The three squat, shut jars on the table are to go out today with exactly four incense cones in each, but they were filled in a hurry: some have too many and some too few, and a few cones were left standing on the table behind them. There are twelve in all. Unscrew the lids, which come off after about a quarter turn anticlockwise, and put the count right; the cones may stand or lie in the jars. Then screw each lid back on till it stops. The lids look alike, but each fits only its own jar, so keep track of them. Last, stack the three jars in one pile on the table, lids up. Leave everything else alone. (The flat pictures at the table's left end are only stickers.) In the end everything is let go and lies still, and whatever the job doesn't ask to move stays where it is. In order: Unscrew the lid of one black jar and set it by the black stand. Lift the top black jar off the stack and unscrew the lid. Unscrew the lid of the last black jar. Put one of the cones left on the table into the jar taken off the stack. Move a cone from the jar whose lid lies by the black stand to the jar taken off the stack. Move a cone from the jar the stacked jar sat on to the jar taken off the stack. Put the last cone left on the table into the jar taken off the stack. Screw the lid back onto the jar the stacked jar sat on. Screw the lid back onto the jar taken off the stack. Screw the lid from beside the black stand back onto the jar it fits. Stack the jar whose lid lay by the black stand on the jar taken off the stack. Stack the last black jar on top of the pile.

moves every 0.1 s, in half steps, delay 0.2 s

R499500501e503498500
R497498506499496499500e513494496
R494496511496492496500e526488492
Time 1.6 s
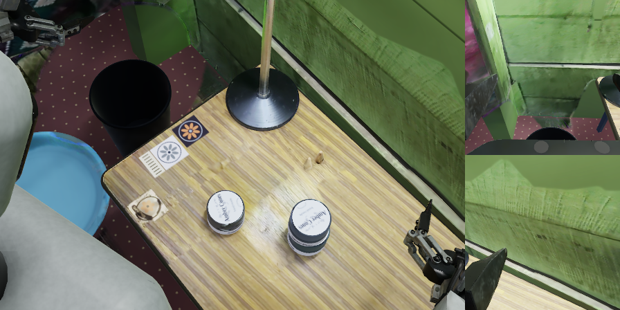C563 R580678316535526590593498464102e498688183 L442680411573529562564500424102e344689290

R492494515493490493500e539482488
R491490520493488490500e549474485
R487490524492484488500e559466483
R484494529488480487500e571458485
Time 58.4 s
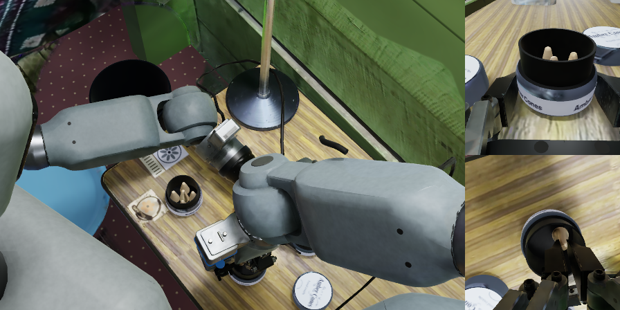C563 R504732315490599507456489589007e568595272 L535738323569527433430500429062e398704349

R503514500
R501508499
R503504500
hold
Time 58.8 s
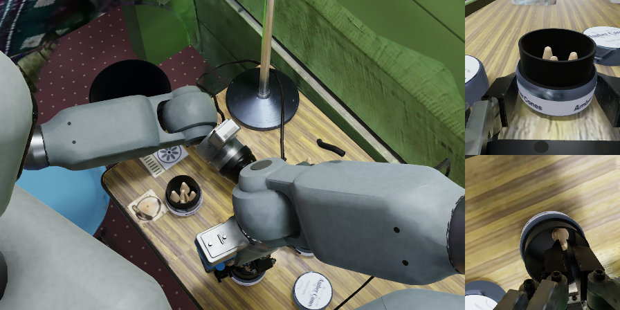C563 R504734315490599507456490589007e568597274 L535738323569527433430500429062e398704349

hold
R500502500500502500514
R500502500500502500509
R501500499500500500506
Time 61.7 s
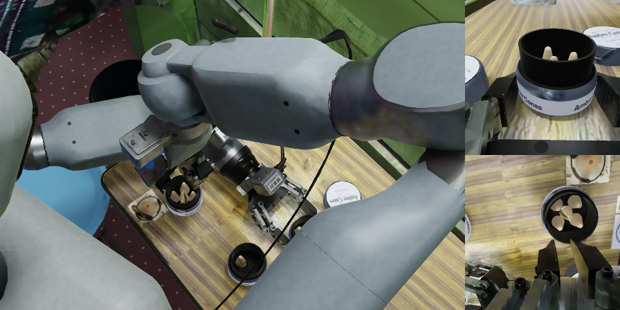C563 R484724345500600500437500578016e548598305 L535738323569527433430500429062e398704349

R493500510500498500500
R497500503e508522500
Re511520498
hold
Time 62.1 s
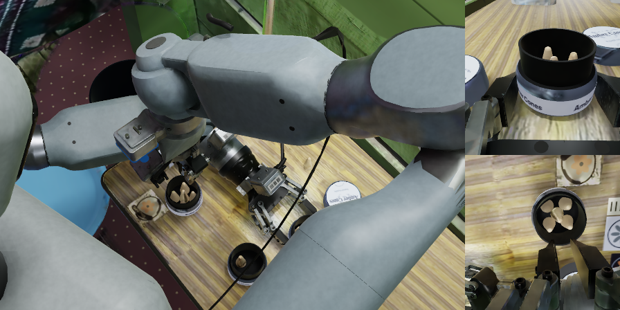C563 R482724347501600500436500577016e549602306 L535738323569527433430500429062e398704349

hold
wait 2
R492506494
R483510488
R482518487
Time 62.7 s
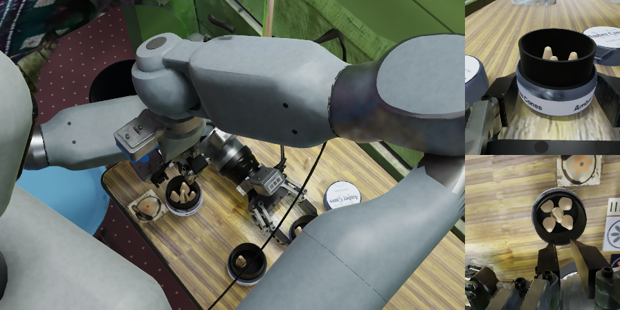C563 R482724347500600500436500577016e550604306 L535738323569527433430500429062e398704349

R488522490e508540506
R497528494e514550503
R495528494
R497524497
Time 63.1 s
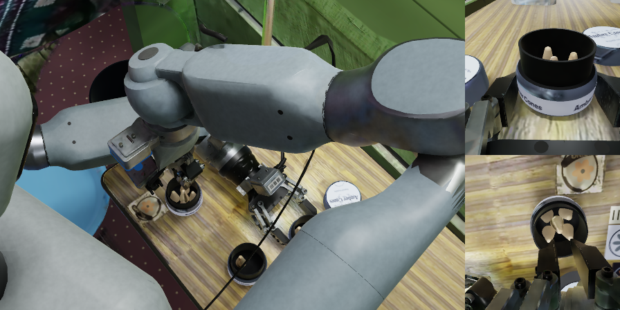C563 R480727346501600500436500577016e550608308 L535738323569527433430500429062e398704349

R500520500
R501518499e508534500
R501518501e511540498
R499516499
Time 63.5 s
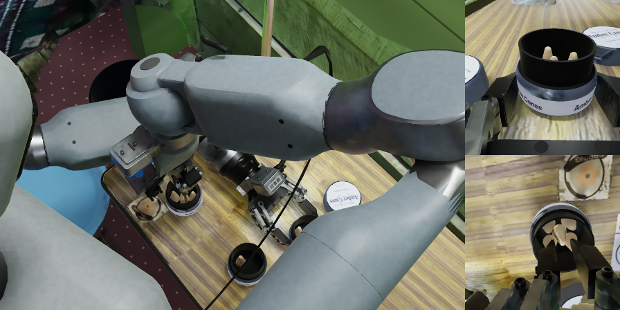C563 R479732345501600500436500577016e551614308 L535738323569527433430500429062e398704349

R497516500
R501510501
R501506501e506520497
Re507518496
